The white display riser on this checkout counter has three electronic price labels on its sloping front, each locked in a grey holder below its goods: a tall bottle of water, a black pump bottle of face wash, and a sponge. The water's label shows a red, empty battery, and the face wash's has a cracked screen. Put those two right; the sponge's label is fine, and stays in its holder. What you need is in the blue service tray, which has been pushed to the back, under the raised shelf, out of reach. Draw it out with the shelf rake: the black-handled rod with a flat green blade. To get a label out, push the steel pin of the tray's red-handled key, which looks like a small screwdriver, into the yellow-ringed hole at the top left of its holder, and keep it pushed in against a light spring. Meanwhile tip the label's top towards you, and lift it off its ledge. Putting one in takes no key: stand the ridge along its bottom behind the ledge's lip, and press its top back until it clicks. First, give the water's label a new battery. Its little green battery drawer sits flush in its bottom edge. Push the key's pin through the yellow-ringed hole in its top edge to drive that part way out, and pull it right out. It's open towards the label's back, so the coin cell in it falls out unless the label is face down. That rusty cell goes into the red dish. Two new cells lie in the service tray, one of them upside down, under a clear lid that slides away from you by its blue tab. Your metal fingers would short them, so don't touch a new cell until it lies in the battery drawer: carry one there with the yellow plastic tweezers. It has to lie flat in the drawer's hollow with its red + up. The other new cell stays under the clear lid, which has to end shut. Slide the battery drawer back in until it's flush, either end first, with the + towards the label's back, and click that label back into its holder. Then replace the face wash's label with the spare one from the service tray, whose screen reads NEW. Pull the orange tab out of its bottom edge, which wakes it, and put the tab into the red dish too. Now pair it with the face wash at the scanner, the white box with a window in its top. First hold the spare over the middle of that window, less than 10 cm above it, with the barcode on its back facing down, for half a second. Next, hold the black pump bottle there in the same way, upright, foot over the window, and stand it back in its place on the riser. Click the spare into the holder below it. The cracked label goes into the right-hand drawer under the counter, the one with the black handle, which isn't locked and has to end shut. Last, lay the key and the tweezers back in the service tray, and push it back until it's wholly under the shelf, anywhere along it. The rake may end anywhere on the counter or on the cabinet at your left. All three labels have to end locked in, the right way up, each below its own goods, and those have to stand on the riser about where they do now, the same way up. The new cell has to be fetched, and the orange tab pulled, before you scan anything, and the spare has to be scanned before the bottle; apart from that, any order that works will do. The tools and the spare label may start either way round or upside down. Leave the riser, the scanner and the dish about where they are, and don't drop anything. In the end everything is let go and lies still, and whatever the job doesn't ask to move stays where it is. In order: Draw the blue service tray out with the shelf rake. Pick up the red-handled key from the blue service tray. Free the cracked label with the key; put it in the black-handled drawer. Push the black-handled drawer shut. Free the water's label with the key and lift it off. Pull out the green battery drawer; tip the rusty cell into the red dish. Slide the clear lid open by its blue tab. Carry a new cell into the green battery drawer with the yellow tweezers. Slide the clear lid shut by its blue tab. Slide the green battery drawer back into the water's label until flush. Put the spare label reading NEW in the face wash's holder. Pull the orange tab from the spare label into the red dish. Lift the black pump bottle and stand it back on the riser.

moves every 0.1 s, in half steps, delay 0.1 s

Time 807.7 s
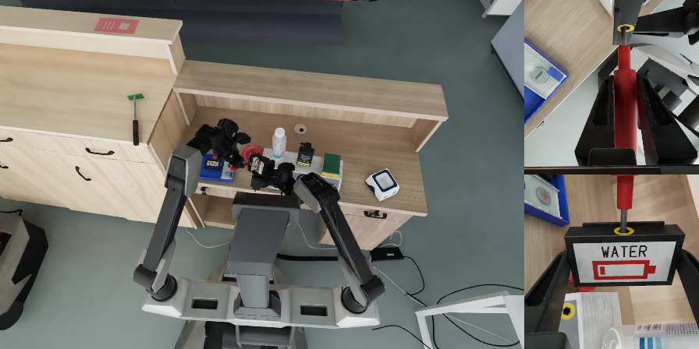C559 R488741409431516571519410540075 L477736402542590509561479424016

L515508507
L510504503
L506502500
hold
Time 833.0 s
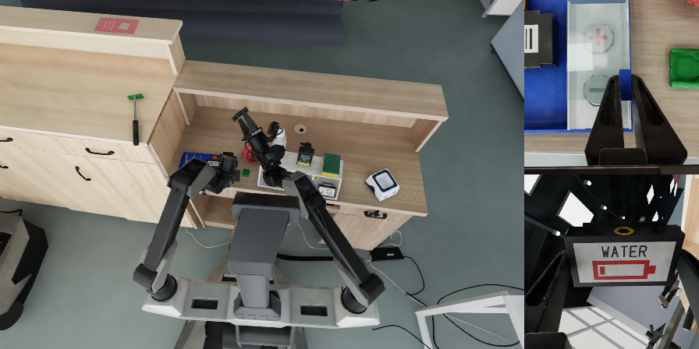C559 R478682421451445568472583547075 L462769419508570571599500488008

L506502552
L506502550
L506502550
L506502550
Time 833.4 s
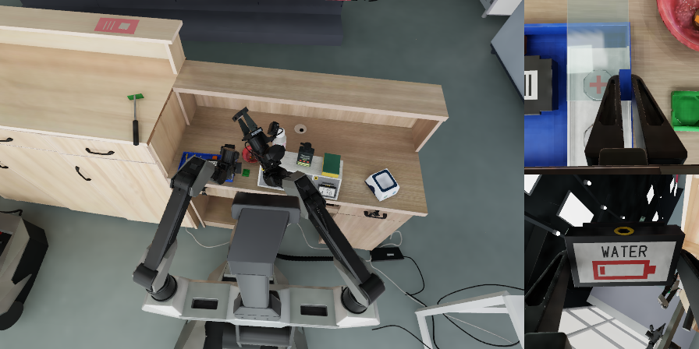C559 R478682421451445568472583547075 L464769429508570571599500488008

L506502550
L503502532500500500517
L501502512500500500517
L500500502500500500514
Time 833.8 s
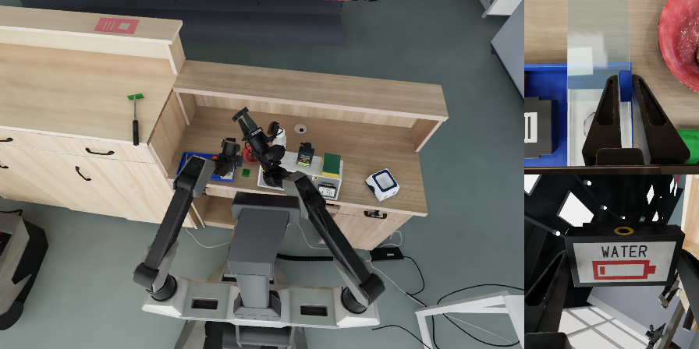C559 R478682421451445568472583547075 L464769435508570571599500489021

hold
hold
hold
hold
L487472493500502500513
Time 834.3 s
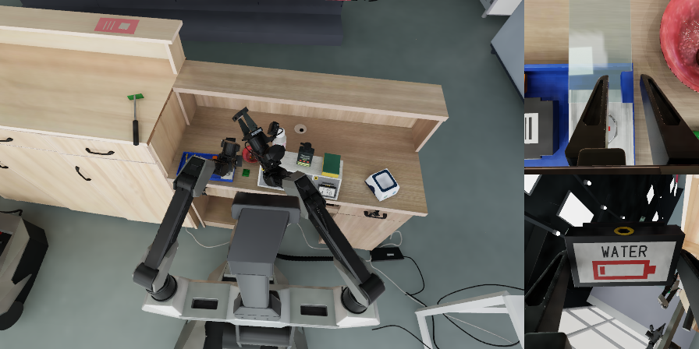C559 R478682421451445568472583547075 L464769436508570571599500489024

L473446488502502500513
L445450494504500498508
L428470500506498498500
L415500497504498500500
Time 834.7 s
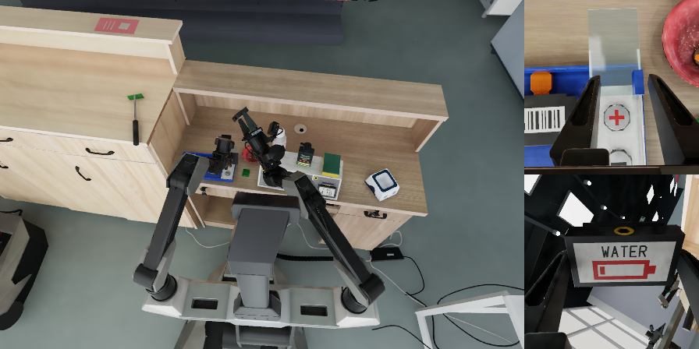C559 R478682421451445568472583547075 L457760435510568573599499487036

L417510491502500500500
L419504493504500500500
L421498496506498500500
L421498496508498499500
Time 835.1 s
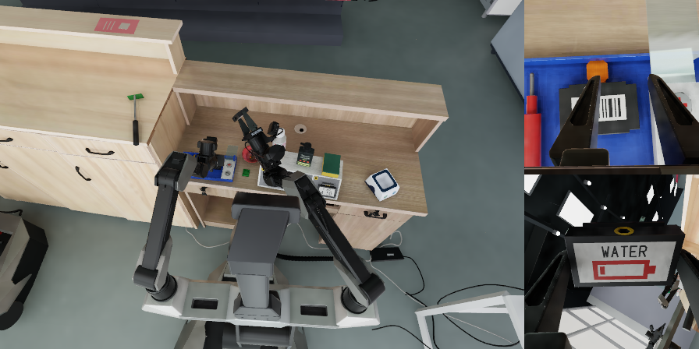C559 R478682421451445568472583547075 L442762434511566574599499486036

L419502495508500499500
L419504495508498497500
L419504493508496497500
L425506492508498499500
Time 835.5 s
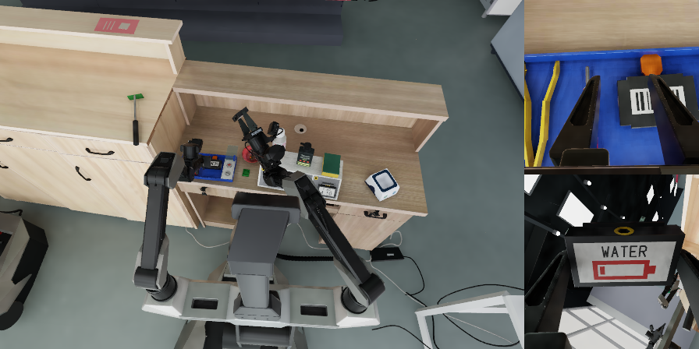C559 R478682421451445568472583547075 L427763433513561578599499485036

L433506491506498502500
L449504494506498500500
L461506493
L465506493502500500500
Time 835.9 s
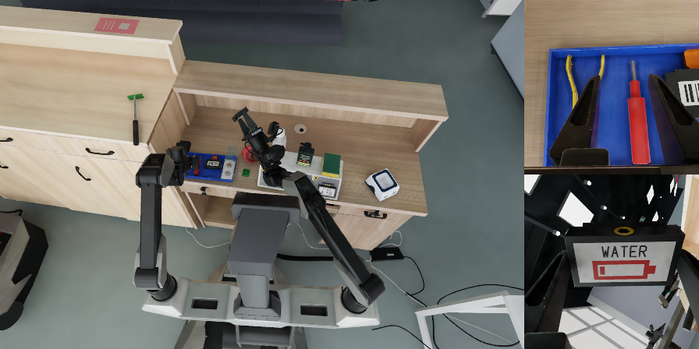C559 R478682421451445568472583547075 L417763433513557581599499485036

L467504495504498502500
L471502494
L481506493
L484504495502500500500
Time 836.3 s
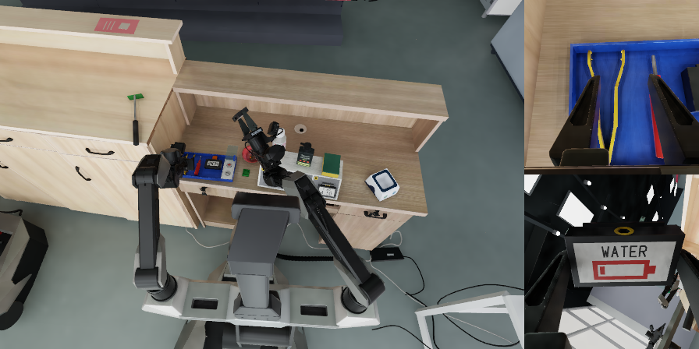C559 R478682421451445568472583547075 L412763432512556582599500486036

L484502495
L481504493
L482504495502498500500
L488502497
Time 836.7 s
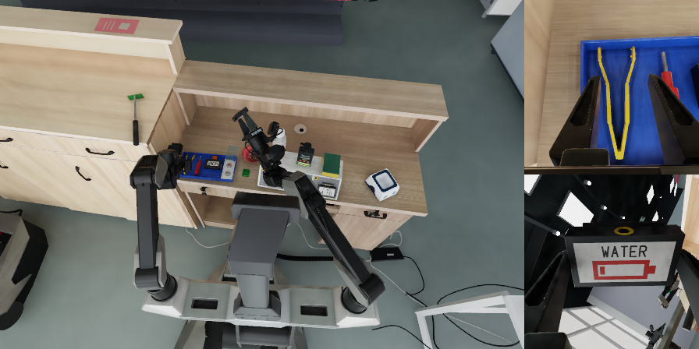C559 R478682421451445568472583547075 L410763432512554583599500486036

L496504496
hold
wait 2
L502522502
L505542508
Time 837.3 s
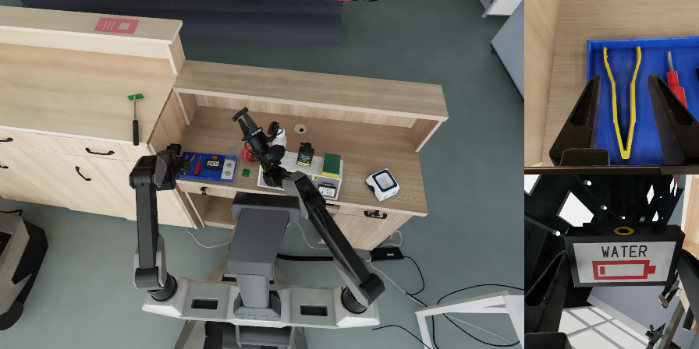C559 R478682421451445568472583547075 L409764432512553584599501486036

L505550508
L505540508
L505528508
L507524509
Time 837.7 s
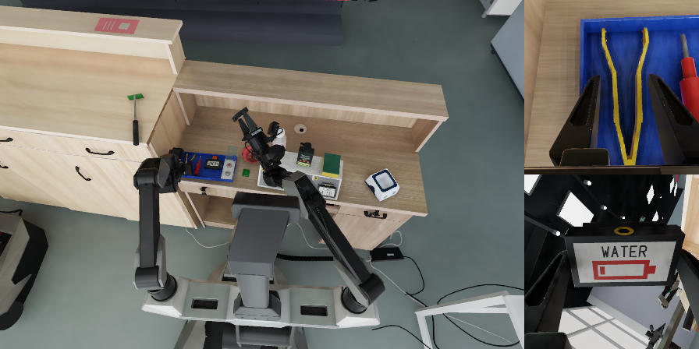C559 R478682421451445568472583547075 L409772433512554583599500486036

L506516505500500500484
L504506504500500500484
L504502500500500500490
L504502500
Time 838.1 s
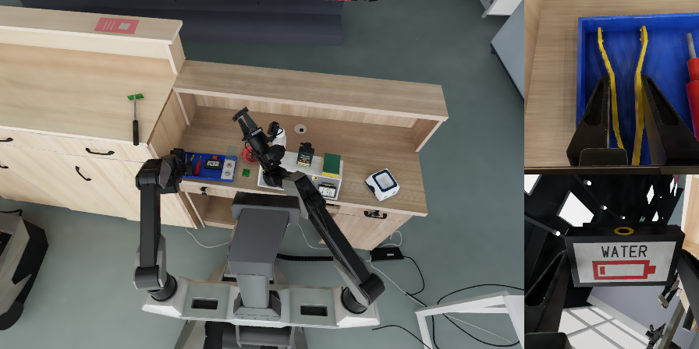C559 R478682421451445568472583547075 L409774433512554584599500486022

L504502500
L504502500
L504502500
L504502500
L504480498
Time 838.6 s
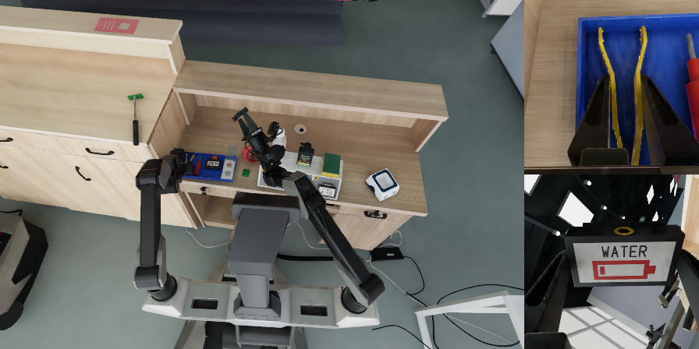C559 R478682421451445568472583547075 L409774434511554584599501486021

L504458498
L524448494494500500500
L540446495492500501500
L565466485488500501500
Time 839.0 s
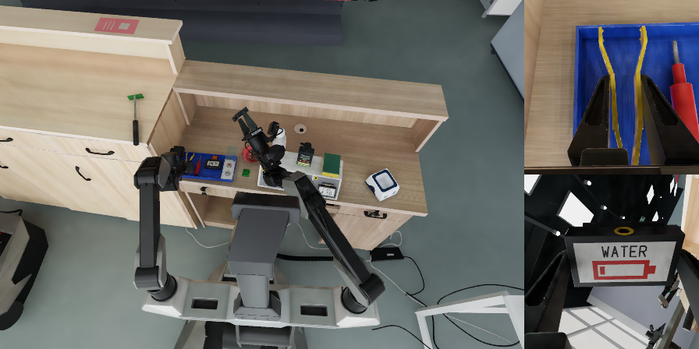C559 R478682421451445568472583547075 L413768432511558581599500487021

L573482480486500501500
L557490483490502501500
L555488483490502501500
L557486481488498501500
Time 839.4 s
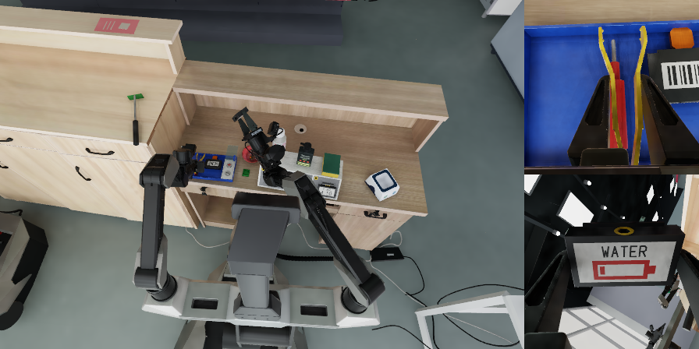C559 R478682421451445568472583547075 L424766429511564576599499487021

L553484488492500501500
L559482487494502502500
L557484485490498503500
L553484488492500501500
